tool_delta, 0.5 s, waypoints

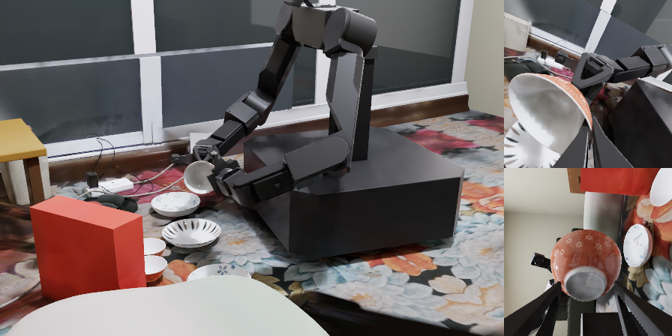R -159 638 1717, 4 5 -100, -8 100 5, 61. L -110 619 1671, -40 10 91, 82 -40 40, 3. Base. Camera 895, 0 34 94, 100 0 0

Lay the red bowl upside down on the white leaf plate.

R499500502500500500498 L500500500500500500497 B500500500
